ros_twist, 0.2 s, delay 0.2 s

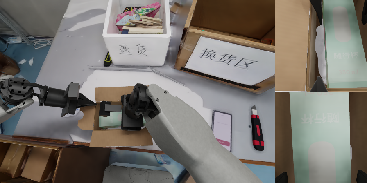R 435 46 116, -5 35 -94, 99 12 0, 71. L 461 168 157, 9 -75 -65, -99 -11 0, 0. Camera 337 -30 615, 37 8 -92, 10 -99 -5

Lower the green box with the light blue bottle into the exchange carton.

right_twist: {linear: {x: 0.004, y: 0.006, z: -0.025}, angular: {x: -0.01, y: 0.01, z: 0.04}}
right_gripper: {position: 0.066}
left_twist: {linear: {x: -0.001, y: -0.002, z: 0.000}, angular: {x: 0.00, y: 0.00, z: 0.00}}
left_gripper: {position: 0.000}
